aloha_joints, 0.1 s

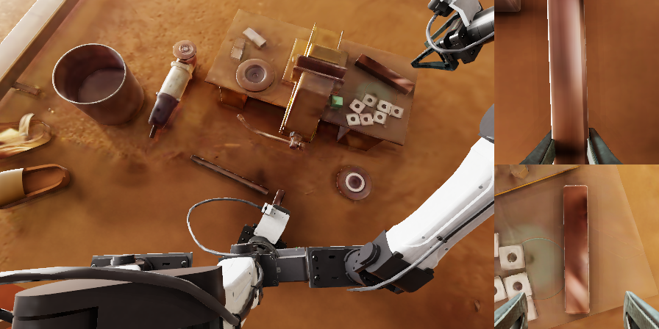R joints -29 135 130 -81 -25 -80, 446 -401 226, 27 34 -90, 78 -63 -1, 65. L joints -86 110 31 4 -21 -58, 76 -44 23, 37 -23 -90, -44 -90 5, 20. Camera 82 11 650, 27 -2 -96, -4 -100 1
[-1.506, 1.921, 0.542, 0.078, -0.361, -1.013, 0.20, -0.512, 2.356, 2.269, -1.412, -0.440, -1.389, 0.66]

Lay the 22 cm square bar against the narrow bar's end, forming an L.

[-1.496, 1.953, 0.521, 0.084, -0.353, -0.994, 0.00, -0.512, 2.356, 2.269, -1.412, -0.440, -1.389, 0.67]
